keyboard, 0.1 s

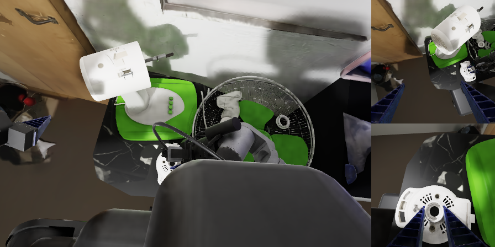R -46 848 72, -69 71 -12, -6 10 99, 34. L -287 410 128, 16 84 52, 94 3 -34, 103. Camera 930, 0 97 24, 100 0 0

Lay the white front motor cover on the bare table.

R> x34
